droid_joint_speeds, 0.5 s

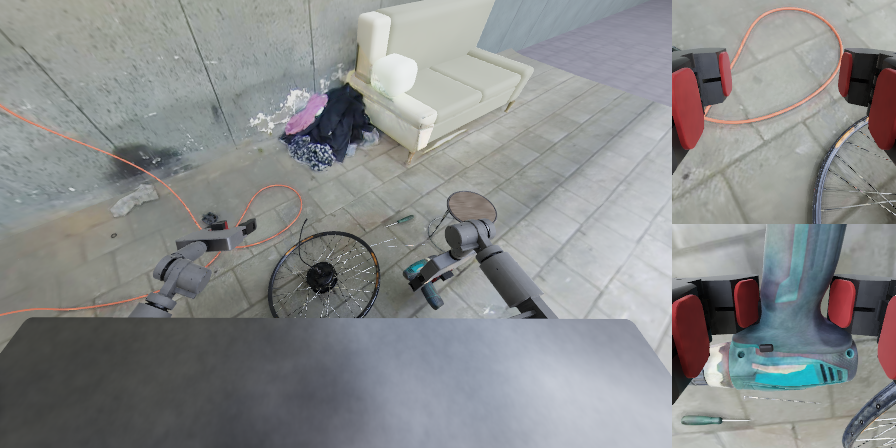R joints 124 -93 73 52 8 -83 -10, 511 -396 197, 5 3 -100, -42 91 1, 47. L joints -82 -91 106 -97 21 43 -27, 714 420 345, 76 1 -65, 2 -100 1, 106. Torso joints 237. Base. Camera 135 -2 1160, 58 0 -81, 0 -100 1

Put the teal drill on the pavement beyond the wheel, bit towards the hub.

[0.11, 0.09, -0.09, -0.33, 0.19, 0.22, -0.67, 0.66, 0.00, 0.00, 0.00, 0.00, 0.00, 0.00, 0.00, 0.00, 0.000, 0.000, 0.000, 0.000]
